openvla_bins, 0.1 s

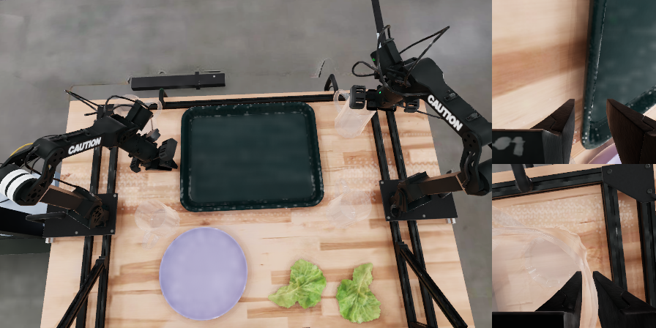R 377 -168 940, 4 9 99, 100 8 -5, 7. L -231 11 996, 61 46 65, 79 -25 -56, 23. Camera 1003, -1 -30 -95

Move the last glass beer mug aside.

131 115 133 127 120 107 0 128 128 128 128 128 128 73
